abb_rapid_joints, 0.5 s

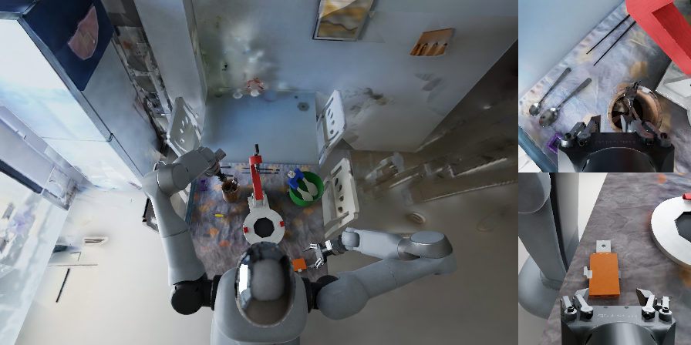R joints 57 26 -148 115 30 14 -27, 212 -233 55, -12 57 -81, 97 22 1, 74. L joints 127 72 -41 -78 -117 24 26, 599 208 155, 20 -19 -96, -71 -70 -1, 32. Camera -87 26 1425, 50 -1 -87, 3 -100 2
T_ROB_R: MoveAbsJ [56.8,25.9,-148.4,115.2,29.6,14.2,-27.1], vmax, fine, tool0;
T_ROB_R: g_MoveTo 74.1;
T_ROB_L: MoveAbsJ [126.7,71.8,-41.2,-77.8,-117.1,24.4,26.1], vmax, fine, tool0;
T_ROB_L: g_MoveTo 31.6;

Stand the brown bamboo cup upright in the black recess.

T_ROB_R: MoveAbsJ [55.7,23.6,-147.1,116.2,26.9,12.6,-28.5], vmax, fine, tool0;
T_ROB_R: g_MoveTo 75.0;
T_ROB_L: MoveAbsJ [129.0,72.1,-41.9,-76.3,-118.1,23.9,25.3], vmax, fine, tool0;
T_ROB_L: g_MoveTo 32.3;
